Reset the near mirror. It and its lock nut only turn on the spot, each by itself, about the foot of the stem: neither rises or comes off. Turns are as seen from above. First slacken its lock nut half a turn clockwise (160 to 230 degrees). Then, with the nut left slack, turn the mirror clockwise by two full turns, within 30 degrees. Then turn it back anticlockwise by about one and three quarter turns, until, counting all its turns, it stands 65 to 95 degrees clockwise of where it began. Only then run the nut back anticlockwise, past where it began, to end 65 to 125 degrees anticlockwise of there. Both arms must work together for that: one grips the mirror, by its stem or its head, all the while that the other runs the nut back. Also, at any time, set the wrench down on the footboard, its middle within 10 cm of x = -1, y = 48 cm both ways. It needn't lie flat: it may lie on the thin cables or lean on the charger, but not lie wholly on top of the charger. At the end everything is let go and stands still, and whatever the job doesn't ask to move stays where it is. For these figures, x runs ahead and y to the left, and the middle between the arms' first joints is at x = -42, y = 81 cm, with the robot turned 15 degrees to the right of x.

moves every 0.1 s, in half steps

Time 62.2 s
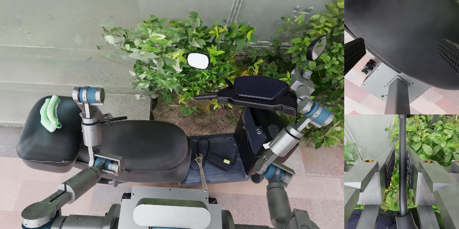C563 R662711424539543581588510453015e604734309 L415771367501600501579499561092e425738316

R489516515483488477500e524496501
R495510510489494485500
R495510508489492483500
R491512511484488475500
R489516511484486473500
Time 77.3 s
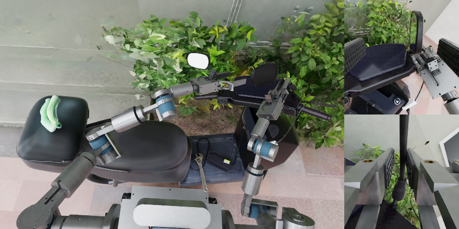C563 R638706405555492583550423460016e591765271 L579691396592517536539449424092e430706333

L529484476501508492500e502486502
L519490483502506494500e502490502
L511494489e502496500
L504498496e502498500
hold
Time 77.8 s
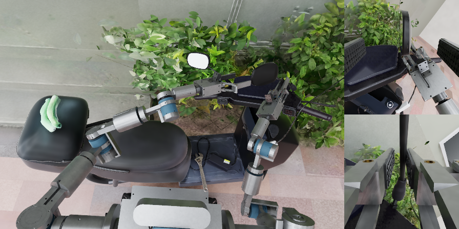C563 R638706405555492583550423460016e590765271 L582690393593513533535448422092e430704334

hold
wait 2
R497496490500500500519 L510500503500500500495
R495492480500500500519 L522502507500500500495
R505502480505506510509 L526502506500500500492e537508486
R515516485505512520500 L524502506500500500492e539512484
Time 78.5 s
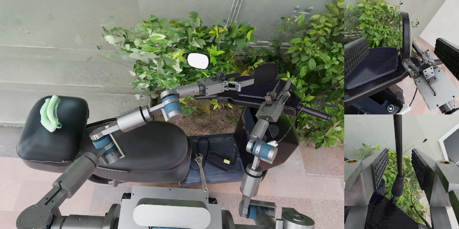C563 R637706402557494582553426458032e587765270 L586690395593513533535449422085e435703332

R517520489505514524500 L526506506498500498492
R517516489508514526500 L526504506498500498492
R517518487508514526500 L522502507500500500492
R517518487505514524500 L518500505500502500492
R517516487505512524500e487486523 L514500503500500500492
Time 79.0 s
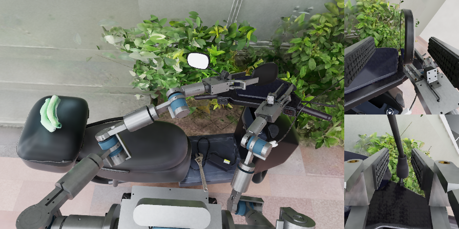C563 R642712399567504574562443446031e575761275 L591691397593513533535448422071e441701330

R517516489508512526500e499488524 L510500501498500500492e514498495
R518518493501518516500 L504500500500500500492
R516518499493520508500 L500500500500500500492
R512516501490518507500e503478544 L500500500502500500492
R508510500494514504500e522486535 L500500500500500500492
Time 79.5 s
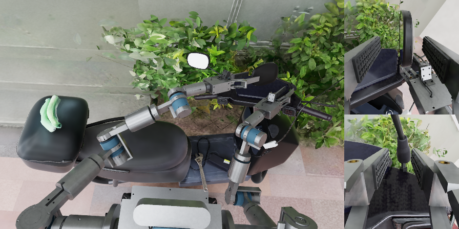C563 R646717398577515563560449438031e573756283 L592691397593513533535448422057e442701330

R512508499496514502500 L500500500500500500492
R512512499494514504500 L500500500500500500492
R510510499494512504500 L500500500500500500492
R508508501496510504500e518484529 L500500500500500500492
R508508501496510504500e526486528 L500500500500500500492
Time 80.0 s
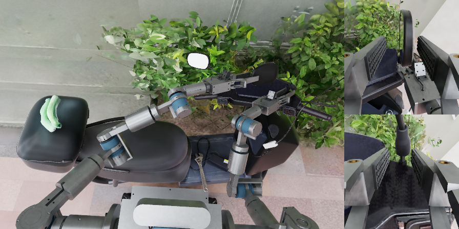C563 R648720398582520553555449434031e575752290 L592691397593513533535448422043e442701330

R508504500496510502500 L500500500500500500492
R506502502 L500500500500500500492
R508502501498502502500 L500500500500500500492
R508504501e523498509 L500500500500500500492
R508502503e527500508 L500500500500500500492
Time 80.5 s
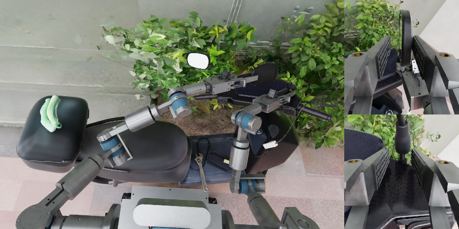C563 R650721398584523550553448433031e578750294 L592691397593513533535448422029e442701330

R508500501 L500500500500500500492
R506500502 L500500500500500500492
R506502502500502502500 L500500500500500500492
R506502502 L500500500500500500492
R504500502 L500500500500500500492
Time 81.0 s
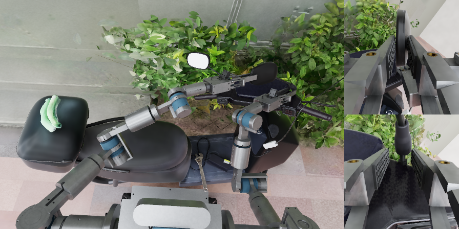C563 R651722399584523549553448433031e580750295 L592691397593513533535448422017e442701330

R504502502e516498507 L500500500500500500493
R504502502498500502500e518498507 L500500500500500500495
R506500502 L500500500500500500495
R504500502 L500500500500500500506
R504502502
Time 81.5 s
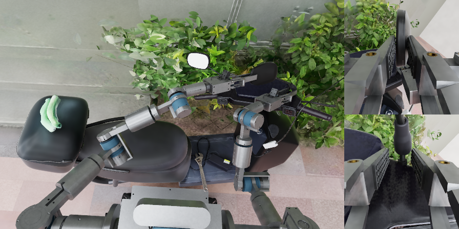C563 R652722399584524549554448433031e582749296 L592691397593513533535448422016e442701330

R506500502
R504500502
R504502502
hold
R502500500500500500495
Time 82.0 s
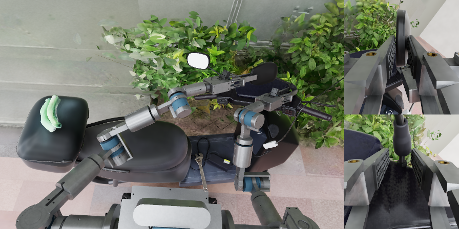C563 R653722400584524549554448433030e583749296 L592691397593513533535448422016e442701330

R500500500500502500495
R500500500500502500492
R502500500500500500492
R502500500500500500492
R500500500500500500492
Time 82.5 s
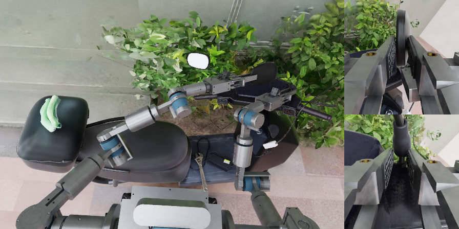C563 R653722400584524548553448433018e583749296 L592691397593513533535448422016e442701330

R500498500500500500492
R500500500500500500493
R500502500500500500495
hold
hold
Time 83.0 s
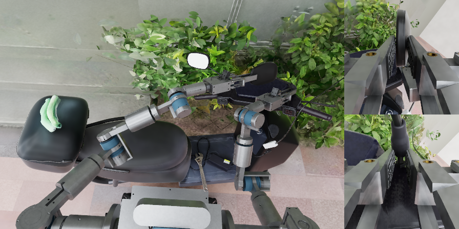C563 R653721399584524548553448433014e583749296 L592691397593513533535448422016e442701330

R500500500500500500506
hold
hold
hold
R500502500497486508508
R498502500491472515500
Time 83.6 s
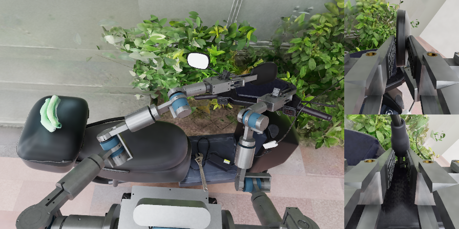C563 R653721400580528553559448438014e584750296 L592691397593513533535448422016e442701330

R498502500491468519500
R500502502491468519500
R500502502491468519500
R498500500493468518500
R498500500493468518500
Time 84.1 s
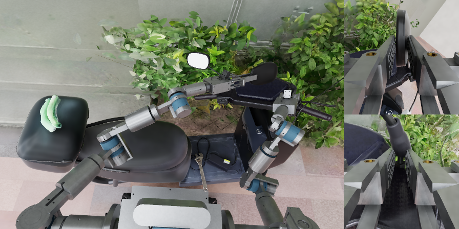C563 R653722400555544571582455465014e591748298 L592691397593513533535448422016e442701330

R500500500491470519500
R500498500491470519500
R500498500491468519500
R500500498491468519500
R500498498491468519500
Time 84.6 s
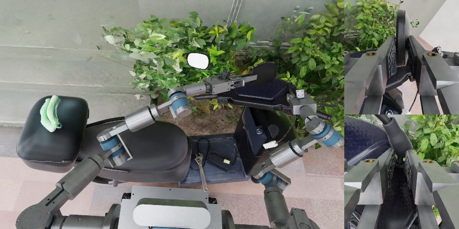C563 R653722400525558578594467495014e603738306 L592691397593513533535448422016e442701330

R500498498489468519500
R500498500489470519500
R502498500491470519500
R502498498491468519500e578450505
R502496498489468519500e582448501
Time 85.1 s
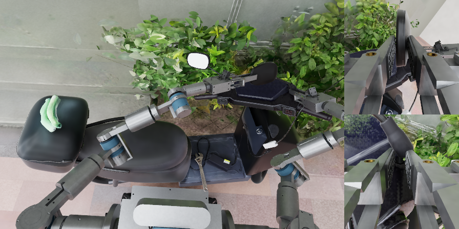C563 R653722400491566574595484526014e619725310 L592691397593513533535448422016e442701330

R502498498489468517500
R502498498495482510518
R502498498500496502518
R502500500500500500514
hold
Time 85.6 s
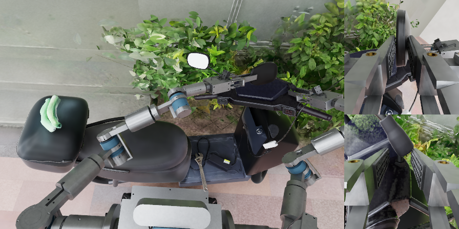C563 R652723400479568570593491537030e627719311 L592691397593513533535448422016e442701330

hold
hold
hold
R498500500505516492500
R496498500509530483500
R492504499505518490500e479544485
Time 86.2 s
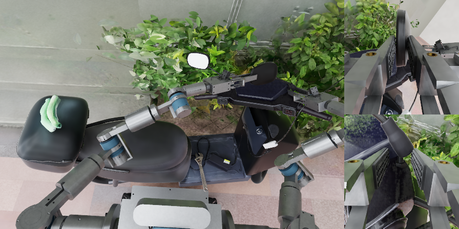C563 R652722400491567574595484525031e621725310 L592691397593513533535448422016e442701330

R496504500505518490500e485544481
R504502500509528483500
R496504502511532481500
R498504502509534481500
R498504500509534481500
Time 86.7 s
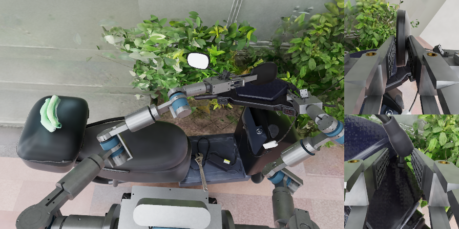C563 R653722400522559577595469496031e611738304 L592691397593513533535448422016e442701330

R498502500511532481500
R498502502511532481500
R498502502509534481500
R498502500509534481500
R500500500509532479500e469526478
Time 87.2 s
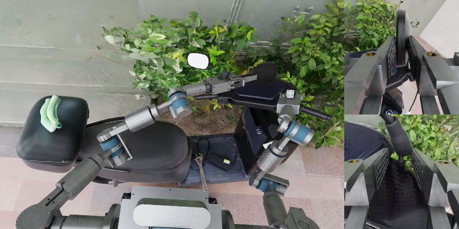C563 R653722400555545570582457464031e599748298 L592691397593513533535448422016e442701330

R500500500509532479500e473520482
R504500498509534479500
R502500498505518488478
R500500500500504496478
R500500500500500500486
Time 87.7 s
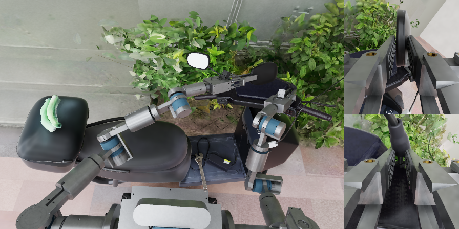C563 R653722400571535561570451448014e595750296 L592691397593513533535448422016e442701330

hold
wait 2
R500502500495486508508
R500502500491470517500
R498500500491466519500
R498500500491468519500
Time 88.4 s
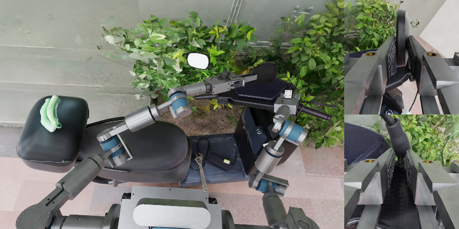C563 R653722400553545571583455466014e600748298 L592691397593513533535448422016e442701330

R500500500489466521500
R500500500489466521500
R500500500491468521500
R500500500491468521500
R500498500491466519500
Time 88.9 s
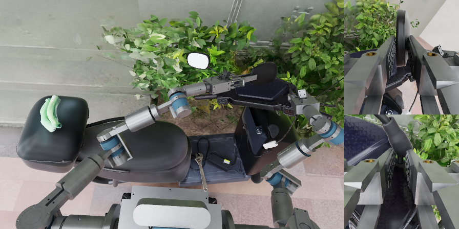C563 R653722400520559578595469499014e613738304 L592691397593513533535448422016e442701330

R500498498489466519500
R502498498489468519500
R502496500489468519500
R500498500489466519500e568440506
R500496498489466521500e570438500
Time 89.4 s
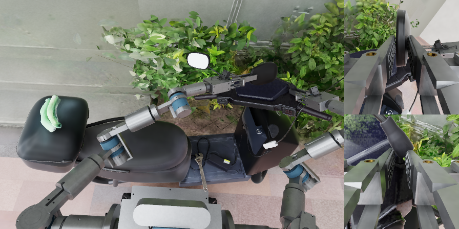C563 R652722400485568572594487532014e627724308 L592691397593513533535448422016e442701330

R502498498495482512500
R504496498
R502500500
hold
hold
R500500500500500500518
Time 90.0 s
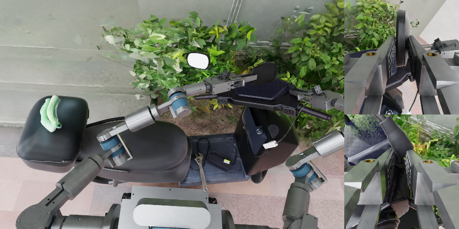C563 R652722400479568570593491537016e631720308 L592691397593513533535448422016e442701330

R500500500500500500518
R500500500500500500514
hold
hold
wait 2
R498500498503514492500
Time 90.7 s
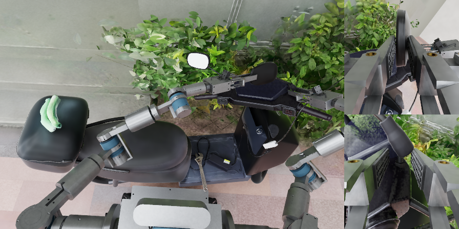C563 R653722400481568571593490535030e630721308 L592691397593513533535448422016e442701330

R496500500509528483500
R494504500505518488500
R496504500505518490500
R500500502509530485500
R496504502511532481500e464560472
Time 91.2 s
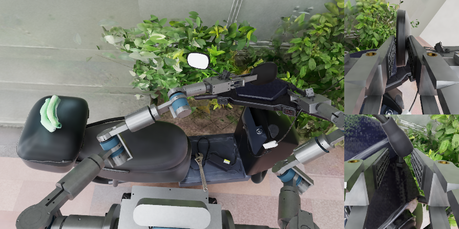C563 R652722400508563577597476510030e620733305 L592691397593513533535448422016e442701330

R498504502511532481500e468556470
R498504500509534479500
R498502500509534479500
R498502502511532481500
R500502502511532481500
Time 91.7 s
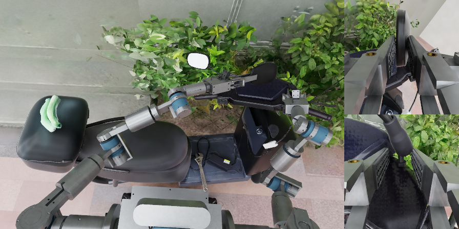C563 R653722400542552575589461477031e610745299 L592691397593513533535448422016e442701330

R498500500509532481500
R498500500509534479500
R500498500511534479500
R502500498511532481500
R502500498505518490478
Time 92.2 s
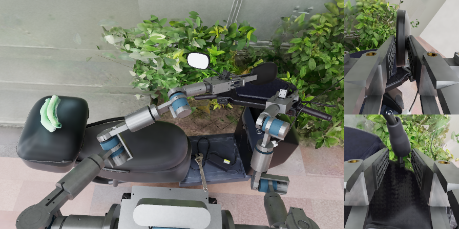C563 R653722400569536562571452449027e601750296 L592691397593513533535448422016e442701330

R500498500500504496478
R498500500498500498486
hold
hold
hold
R500502500495484508508
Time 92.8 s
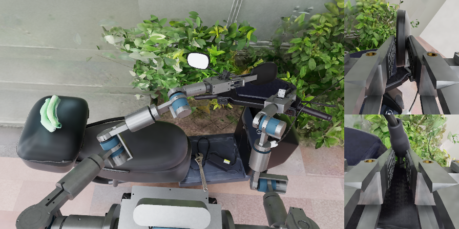C563 R653722400569536563571451450014e601750296 L592691397593513533535448422016e442701330

R500502500491470517500
R498500502491466521500
R500500500491468519500
R500500500491468519500
R500500500489466519500
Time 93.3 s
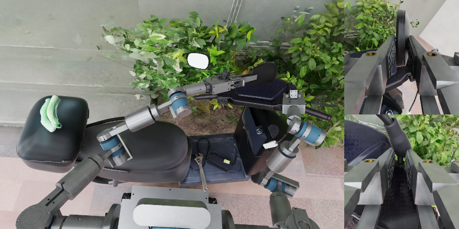C563 R653722400541552575589460479014e610745299 L592691397593513533535448422016e442701330

R498500500489466521500
R498500500491466521500
R498498500491466521500
R500498498489466519500
R500498498489468519500
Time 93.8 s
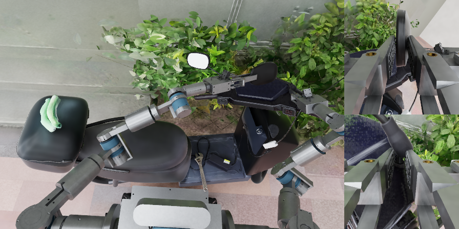C563 R653722400506563577596476512014e622733304 L592691397593513533535448422016e442701330

R500500498489468519500
R500498498489466519500
R500496500489466519500e562436504
R500496500495482512500e542464497
R502498498
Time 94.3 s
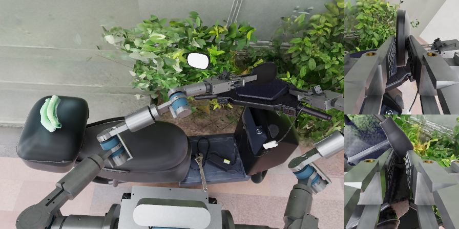C563 R652722400479568570593491537014e634721306 L592691397593513533535448422016e442701330

hold
hold
hold
R500500500500500500518
R500500500500500500518
R500500500500500500514
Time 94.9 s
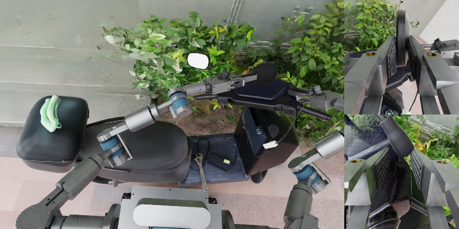C563 R652722400479568570593491537029e634721306 L592691397593513533535448422016e442701330

hold
hold
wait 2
R498500500505514492500
R496500500509528483500
R492504500505518490500
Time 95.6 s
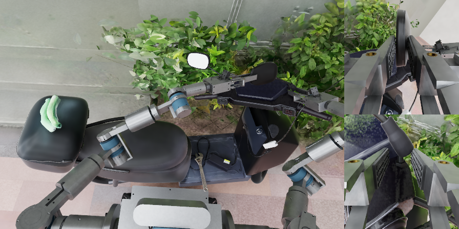C563 R652722400491567574595484526030e629728304 L592691397593513533535448422016e442701330

R496504500505518490500
R500502500509528483500
R498504502509532481500
R500502502511534481500e468550476
R500502500511534481500e470548474
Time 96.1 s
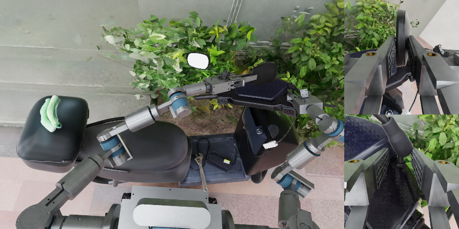C563 R653722400522559578595470496031e621739300 L592691397593513533535448422016e442701330

R498504500509532479500
R498502502509532479500
R498502502511532481500
R498500500511534481500
R498500500509534479500
